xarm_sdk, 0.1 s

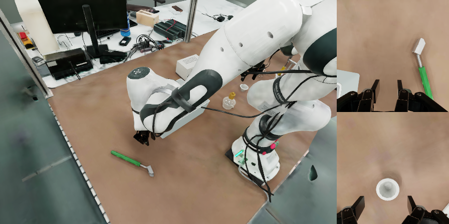R 298 136 91, 1 -1 -100, -39 -92 0, 77. L 291 898 105, -11 -3 -99, -18 98 -1, 36. Camera -57 1133 788, 48 -45 -76, -62 -78 7
right.set_servo_cartesian([298.3, 136.2, 91.2, 179.8, -0.4, -23.2])
right.set_gripper_position(741)
left.set_servo_cartesian([290.8, 898.0, 104.6, -179.5, -6.5, -169.9])
left.set_gripper_position(341)

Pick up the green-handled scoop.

right.set_servo_cartesian([298.5, 136.5, 91.2, 179.8, -0.4, -23.2])
right.set_gripper_position(743)
left.set_servo_cartesian([295.6, 949.0, 110.2, -180.1, -3.1, -163.2])
left.set_gripper_position(340)
